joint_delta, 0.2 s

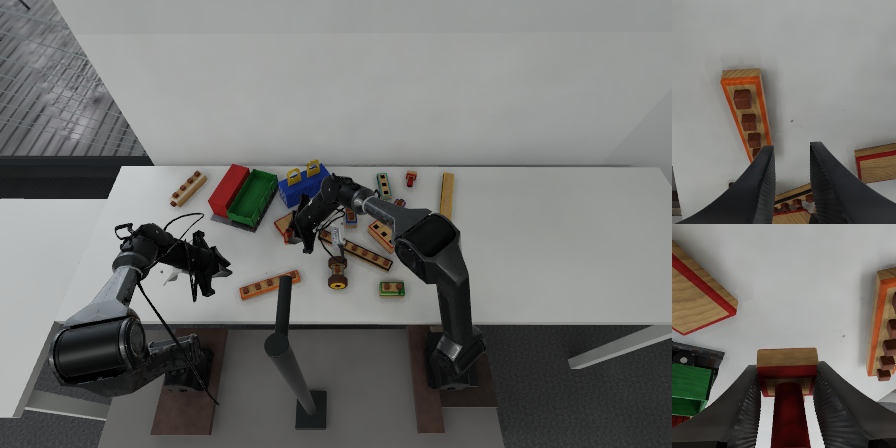R joints 39 118 -88 33 50 102, 307 72 92, -3 53 -84, -99 -11 -4, 30. L joints 13 70 -36 -35 60 -81, 206 232 101, 18 -44 -88, 94 34 2, 18. Camera -175 -37 889, 54 0 -84, 0 -100 0

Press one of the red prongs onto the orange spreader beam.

R550506506505487509470 L500500500500500500499
